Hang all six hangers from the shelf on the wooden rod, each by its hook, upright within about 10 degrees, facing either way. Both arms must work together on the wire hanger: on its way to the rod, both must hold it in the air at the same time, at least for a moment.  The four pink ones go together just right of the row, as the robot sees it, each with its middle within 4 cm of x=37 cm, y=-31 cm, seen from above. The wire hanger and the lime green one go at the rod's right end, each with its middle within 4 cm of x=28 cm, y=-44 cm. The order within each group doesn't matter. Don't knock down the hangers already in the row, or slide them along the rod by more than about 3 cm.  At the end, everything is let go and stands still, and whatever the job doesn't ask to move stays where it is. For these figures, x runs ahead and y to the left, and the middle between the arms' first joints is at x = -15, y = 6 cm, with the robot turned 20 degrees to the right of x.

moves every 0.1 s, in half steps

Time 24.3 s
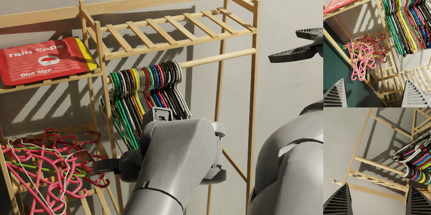C533 R581612495438539568434522428119e689624444 L481648409459569560591533524119e499588281

R500500500500500500460 L500500500500500500460
R500500500500500500460 L500500500500500500460
R500500500500500500460 L500500500500500500460
R500500500500500500464 L500500500500500500460
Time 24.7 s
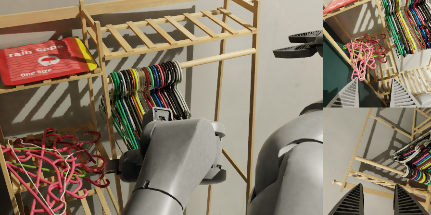C533 R581612495438539568434522428054e689624444 L481648409459569560591533524053e499588281

R500500500500500500474 L500500500500500500460
R500500500500500500495 L500500500500500500479
L500500500500500500494
hold
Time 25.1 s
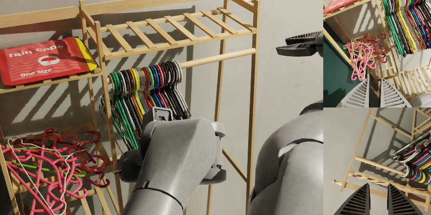C533 R581612495438539568434522428037e689624444 L481648409459569560591533524020e499588281

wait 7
L496500501e500502500
L484498504502496499500e499508502
L467496508505492497500e498518501
L447490513509488496500e497526503
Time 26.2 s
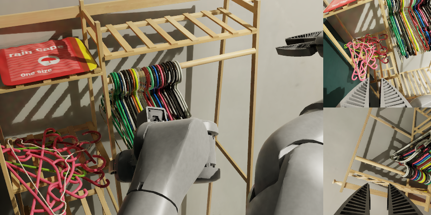C533 R581612495438539568434522428037e689624444 L479648410459569560591532527020e499589282

L430490517512486495500e497534505
L419492518512484493500e494542509
L409496518513482491500e490550516
L399498521515480491500e486554521
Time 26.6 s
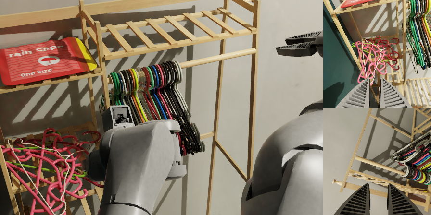C533 R581612495438539568434522428037e689624444 L462649413456567560589522540020e497599284

L393504522515478489500e483558527
L392514526514480487500e479562534
L393522530514482487500e477562542
L398530535512482487500e473562549
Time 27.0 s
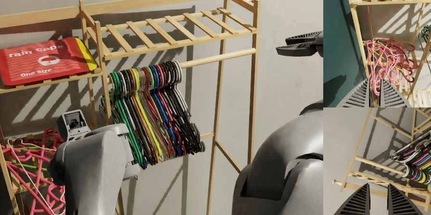C533 R581612495438539568434522428037e689624444 L442656419455567559584510553020e492611292

L407542540510484484500e468560558
L413546550508486486500e466554566
L425554557506490485500e464548573
L433556565504492486500e463540579
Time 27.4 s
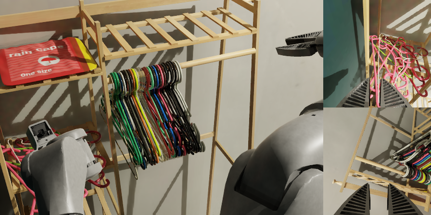C533 R581612495438539568434522428037e689624444 L428671428458571557580498560020e485621306

L446558571499494489500e459532586
L454554575496498491500e460522591
L461548579496500493500e460510591
L466542576493502496500e462500591
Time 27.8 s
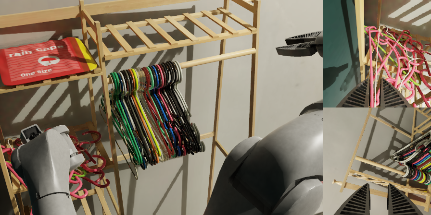C533 R581612495438539568434522428037e689624444 L422684441463576553579495561020e478626321

L469534571490504497500e464492590
L471528565490504499500e467484587
L470520558489504503500e471478581
L469512548488504505500e475474574
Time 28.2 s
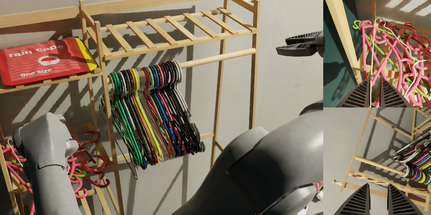C533 R581612495438539568434522428037e689624444 L416694454465581546581502558020e472623340

L469504539488504507500e479472567
L469498531488502507500e482472560
L471494523490502506500e487472550
L475492518492502506500e490476537
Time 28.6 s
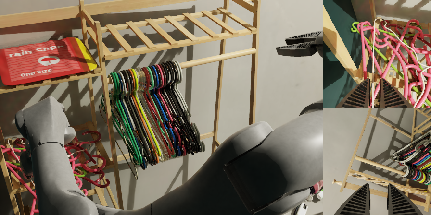C533 R581612495438539568434522428037e689624444 L411696459462584540582510556020e468618351

L480494511495502505500e493482527
L488494507e496488515
L493496502e498494508
hold
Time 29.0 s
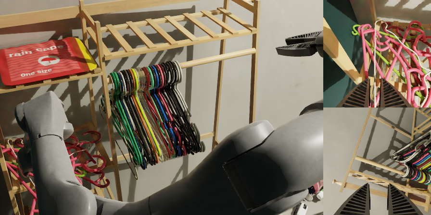C533 R581612495438539568434522428037e689624444 L409695460462584539582512555020e468616354

hold
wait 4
L498508501498500501491
L495512505498500501491
L496510507
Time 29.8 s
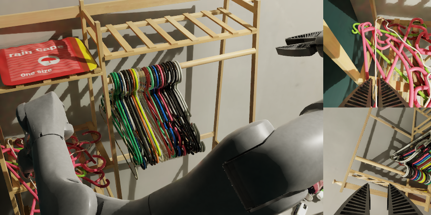C533 R581612495438539568434522428037e689624444 L408697460461584537582514555011e467615355

L494506509
L494506509e492478508
L494506509e492476508
L480494505501498502500
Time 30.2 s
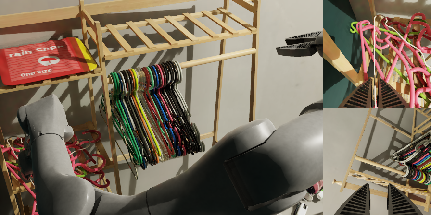C533 R581612495438539568434522428037e689624444 L408699461461584537583514555011e467613356

L490498506
L494502507
L494504507
L496504507
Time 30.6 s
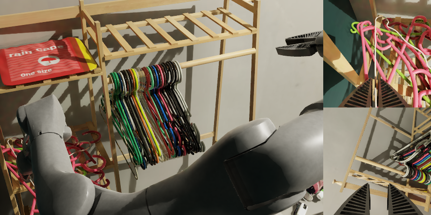C533 R581612495438539568434522428037e689624444 L407700462461584537583514555011e466612357

L497502505
L497502505e497486505
L497500505e495484505
L489492503
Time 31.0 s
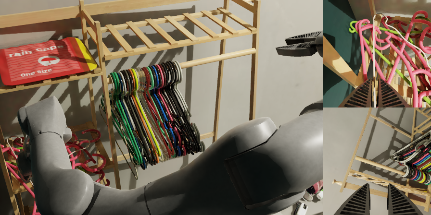C533 R581612495438539568434522428037e689624444 L406701463461584537583514554011e466611358

L493498504
L497502503
L497502505
L497502505
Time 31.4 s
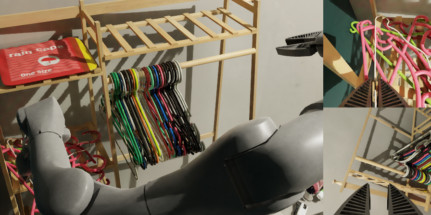C533 R581612495438539568434522428037e689624444 L406702463461584537583514555011e466610359

L498502506
L497502505
L497502505
L497500505
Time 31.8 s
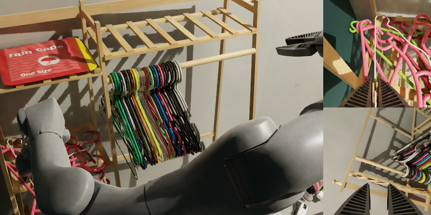C533 R581612495438539568434522428037e689624444 L405703463461584537583514555011e466610359

L498500506
L499498504
L499498504
L499498504
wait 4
L500500500500500500489
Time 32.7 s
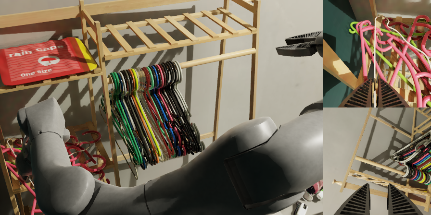C533 R581612495438539568434522428037e689624444 L405703464461584537582514555008e466610360

L500500500500500500489
hold
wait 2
L500484500
L500468500
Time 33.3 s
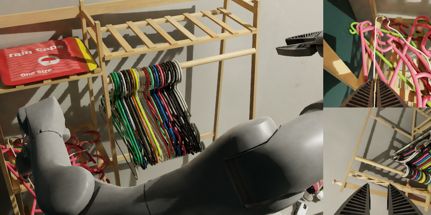C533 R581612495438539568434522428037e689624444 L405702464461584537582514555004e466610360

L513464489507498498496
L523468477514496493496
L536478458519494490496
L544474451523492490496
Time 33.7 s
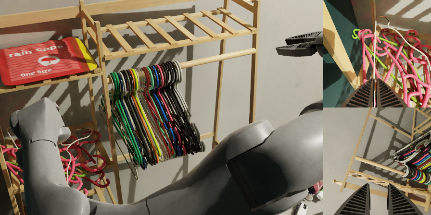C533 R581612495438539568434522428037e689624444 L411692461463580547581502559004e467611345

L556474442526492488496
L563474440528492487496
L570476438526492486496
L580478438526492486496
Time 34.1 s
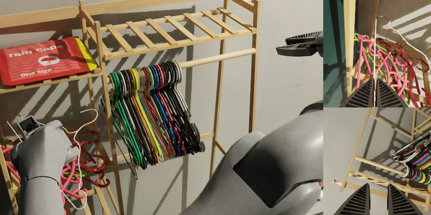C533 R581612495438539568434522428037e689624444 L420682454466571562577483562004e471609324

L590478441526492486496
L602484442525494482496
L614486443526494480496e579550395
L620488442526492478496e598584395
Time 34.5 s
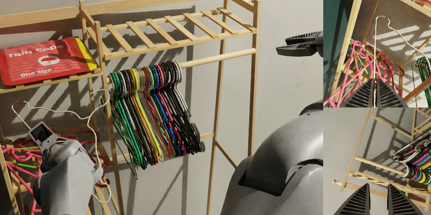C533 R581612495438539568434522428037e689624444 L435669447467558575572464559004e482607303

L611492446524492479496
L599470460525492484496
L593458466527492484496
L593452468526492486496
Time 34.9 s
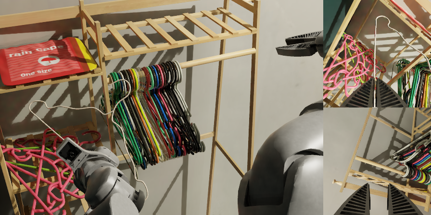C533 R581612495438539568434522428037e689624444 L458661438469545584563444553004e503620287

L579456473521494489496
L568462478519494490496
L535480486510496494496e555516481
L514496493e524512494
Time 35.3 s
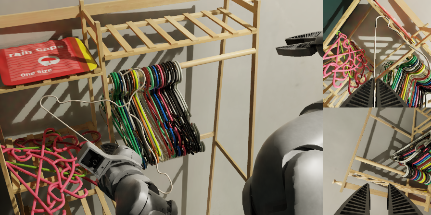C533 R581612495438539568434522428037e689624444 L469656435468537587558435549004e517624280

hold
hold
hold
hold
hold
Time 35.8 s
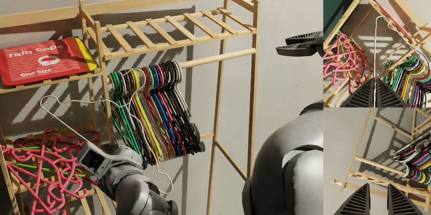C533 R581612495438539568434522428037e689624444 L469655435468538587558435549004e517624280

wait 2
R497506495498498501500e500500500
R489520480487496503500e501504496
R479538463474494506500e501504496
R466556440459490508500e500508492
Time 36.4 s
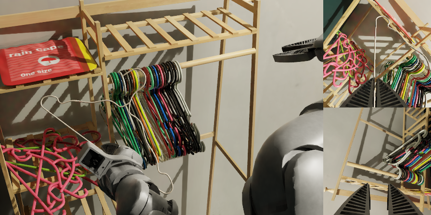C533 R577617489434546560437511423037e688625443 L469655435468538587558435549004e517624280

R458564417445486513500e502512484
R454564397434486516500e504516478
R453556378423488517500e503518474
R454540366414488519500e504518470
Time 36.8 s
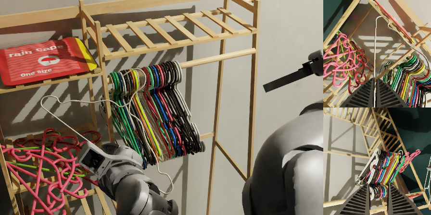C533 R567630465424559526447465423037e689628439 L469655435468538587558435549004e517624280

R457518363404492520500e505520464
R461492370395496522500e507520458
R466468386389502521500e506520454
R472450410383506519500e507518450
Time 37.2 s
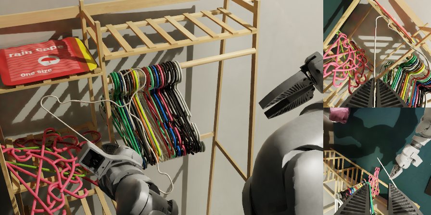C533 R560628439415551484458418462037e689632432 L469655435468538587558435549004e517624280

R473438443378510516500e508514446
R478438482375514511500e508510444
R481452518374518507500e509508440
R484474545373520502500e511504435
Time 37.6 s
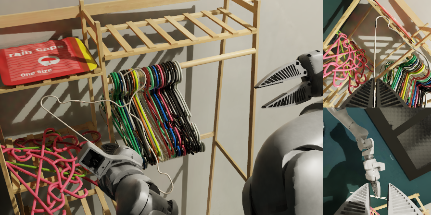C533 R554612431409510460468423555037e691634420 L469655435468538587558435549004e517624280

R489502567374522498500e511498435
R494536579375522494500e511494433
R500570579378520491500e511490435
R505600567383518488500e510488438
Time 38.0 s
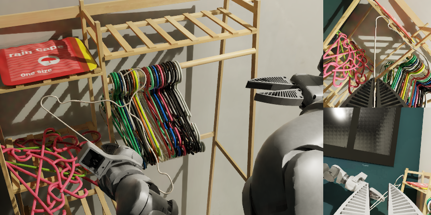C533 R552618446404483478478497598037e693633407 L469655435468538587558435549004e517624280

R510620550388516487500e508484438
R515634529394514487500e507482442
R519638507402512487500e508478446
R520634487410510487500e507478450
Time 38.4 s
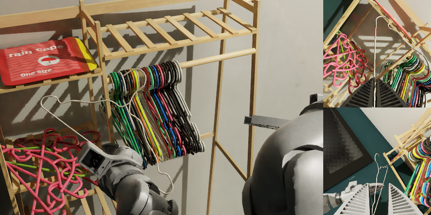C533 R554640452402482498488559580037e694630397 L469655435468538587558435549004e517624280

R520622470418508489500e505478456
R520608462428506492500e504480462
R519590457440504493500e502482468
R516570461452504494500e503484474
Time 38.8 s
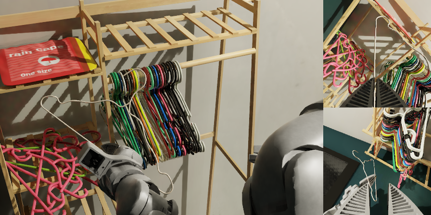C533 R558663446401491511496593536037e695626389 L469655435468538587558435549004e517624280

R512550468466504497500e503488482
R507530479480502499500e501492490
R504514493492500498500e501496496
R503504497
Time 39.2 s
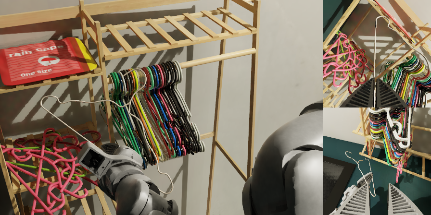C533 R559668442401494512497597525037e695625387 L469655435468538587558435549004e517624280

hold
hold
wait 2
L515512506501504496496e508510502
L560542522501512490496e522536512
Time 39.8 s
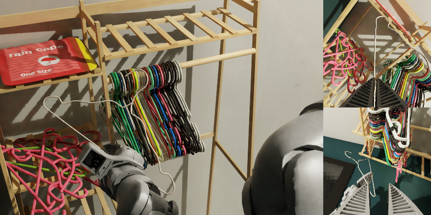C533 R559668442401494513497597525037e695625386 L472658436472538588558434547004e519627282

L624572547503524482496e538566528
L682572570506536477496e552588547
L727550588511544472496e561600566
L753512593515550473496e563598583
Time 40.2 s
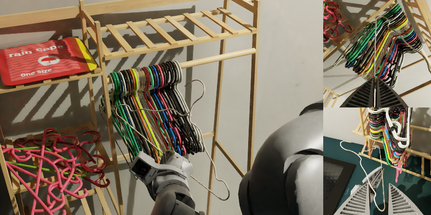C533 R559668442401494513498597525037e695625386 L507670448499537593557424531004e527641289

L747478583519550476496e558586587
L705458564517542482496e546564578
L627464537513526489496e528538551
L547482516507510498496e513514522
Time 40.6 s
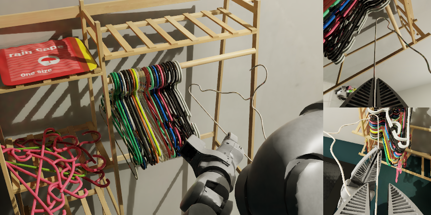C533 R559668442401494513498597525037e695625386 L549664461532525592551414505004e537654304

L509498504
hold
hold
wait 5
R500500500500500500463
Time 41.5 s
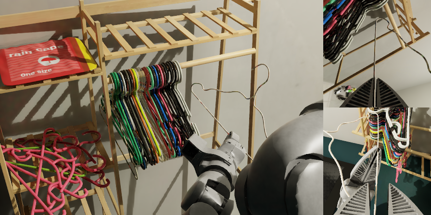C533 R559668442401494513498597525026e695625386 L549664461532524591551414505004e537655304

R500500500500500500463
R500500500500500500485
R500502500498500499495
R500502500498500499495
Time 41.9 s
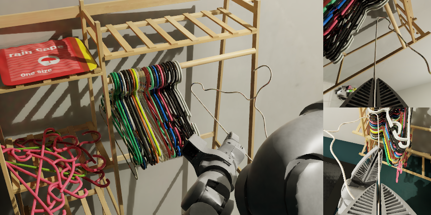C533 R559668442401494513497597524005e695625386 L549665461532525591552414505004e537655304

R500502500500500500495
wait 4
L500498500501500498524
L500498500501500498524
L500500500500500500517
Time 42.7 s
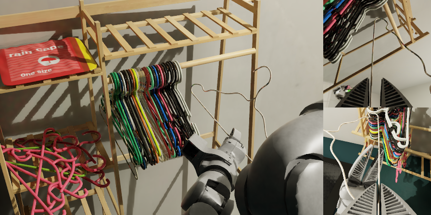C533 R559668442401494513498597524005e695625386 L550664461533524591551414504025e537655304

L498504499
L498504499
L498504499
L498504499
L498504499
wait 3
L492498500500502506500e484500504
L473488501504512526500e441500514
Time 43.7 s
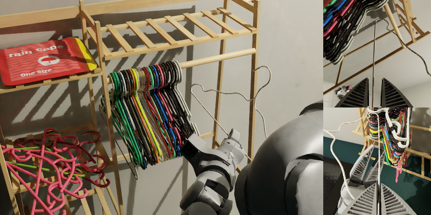C533 R559668442401494513497597524005e695625386 L547665461532526591555416504026e533654305

L445472504506522549500e383494529
L419452508510528567500e340476543
L389438506508528581500e323448547
L371424504505522584500e329422546
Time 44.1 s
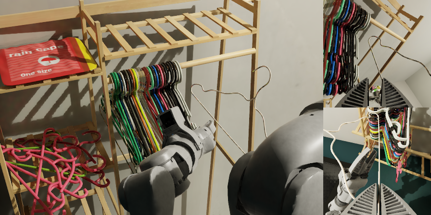C533 R559668442401494513497597524005e695625386 L526656462532538587586451489026e505648312

L370412499504516580500e356408539
L389416496503510567500e394412526
L431440495502504542500e436438516
L476474496500502516500e473472508
